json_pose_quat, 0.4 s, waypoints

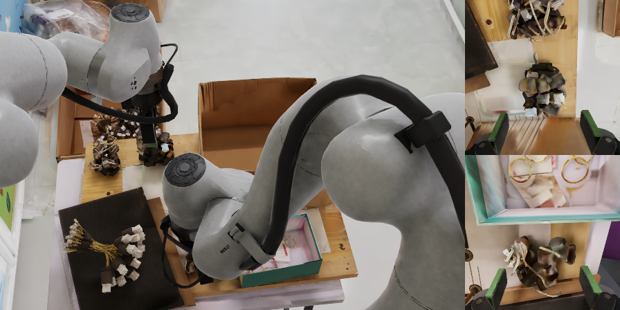R 327 9 32, 0 -3 -100, -98 -19 0, 86. L 611 124 117, 0 0 -100, 100 5 0, 85. Camera -183 -49 1120, 58 -1 -81, -1 -100 0
{"right": {"position": [0.327, 0.009, 0.032], "rotation": [0.012, 0.773, -0.634, 0.013], "gripper": 0.086}, "left": {"position": [0.611, 0.124, 0.117], "rotation": [0.000, -0.688, -0.726, 0.000], "gripper": 0.085}}

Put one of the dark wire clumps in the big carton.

{"right": {"position": [0.326, 0.017, 0.014], "rotation": [0.002, 0.772, -0.636, -0.001]}, "left": {"position": [0.610, 0.124, 0.117], "rotation": [0.000, -0.688, -0.726, 0.001]}}
